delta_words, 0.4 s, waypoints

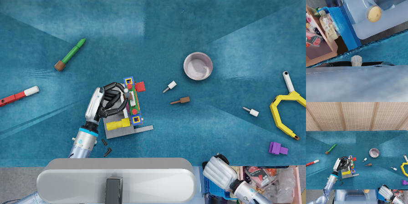R 225 1116 -47, 5 99 11, -92 0 38, 17, tips -14 95 110, -33 107 139, -35 76 91, -47 74 74, -61 70 60. L -76 872 163, 94 -28 21, -23 -2 97, 13, tips 7 97 111, 29 106 142, 31 83 91, 43 84 73, 56 79 58. Camera 1152, 0 99 16, 100 0 0

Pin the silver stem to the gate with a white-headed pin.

R right 0 close 17t500500500 L right 8 down 1 away 2 tipnear 1 cw 1 tipright 1 close 13i500500500
